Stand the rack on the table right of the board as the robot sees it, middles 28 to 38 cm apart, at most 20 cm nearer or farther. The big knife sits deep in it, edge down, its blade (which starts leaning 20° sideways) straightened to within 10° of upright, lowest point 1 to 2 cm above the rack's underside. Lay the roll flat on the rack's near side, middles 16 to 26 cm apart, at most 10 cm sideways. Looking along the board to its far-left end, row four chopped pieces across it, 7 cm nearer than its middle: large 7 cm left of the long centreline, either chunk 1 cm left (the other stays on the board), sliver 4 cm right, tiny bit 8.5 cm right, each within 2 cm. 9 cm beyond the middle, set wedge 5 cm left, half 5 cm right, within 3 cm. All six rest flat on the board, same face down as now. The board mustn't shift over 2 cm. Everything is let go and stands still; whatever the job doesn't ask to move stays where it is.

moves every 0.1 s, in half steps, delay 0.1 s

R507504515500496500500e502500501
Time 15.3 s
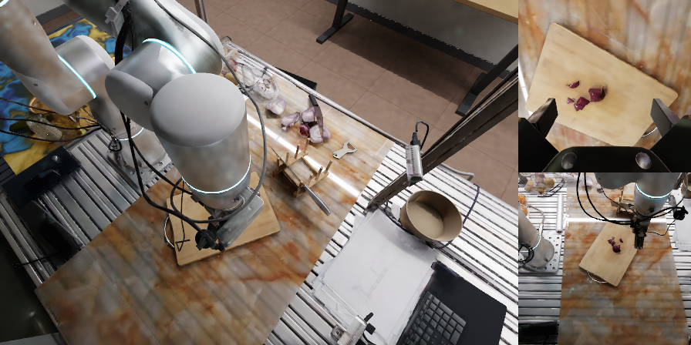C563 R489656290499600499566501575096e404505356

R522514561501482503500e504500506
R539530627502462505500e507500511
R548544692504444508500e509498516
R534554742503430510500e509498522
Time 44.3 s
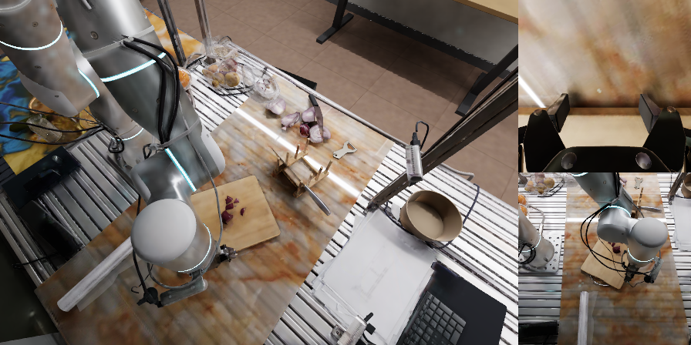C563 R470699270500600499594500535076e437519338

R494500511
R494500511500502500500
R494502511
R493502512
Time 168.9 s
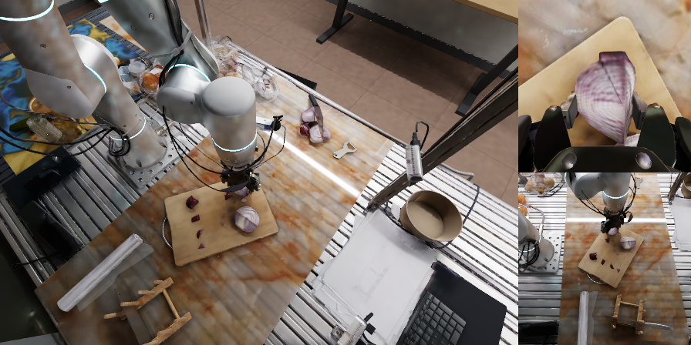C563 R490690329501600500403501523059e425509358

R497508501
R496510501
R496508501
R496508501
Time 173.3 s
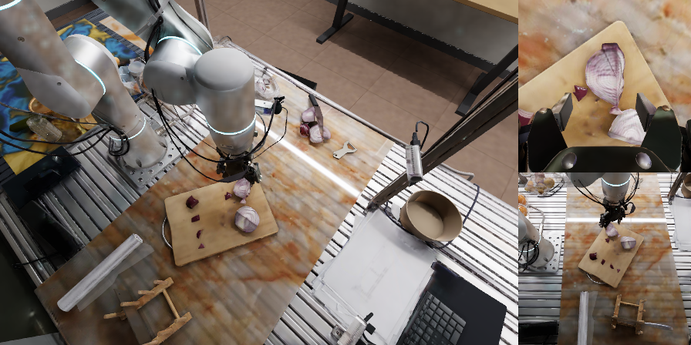C563 R490676329501600500403501523071e407505361

done
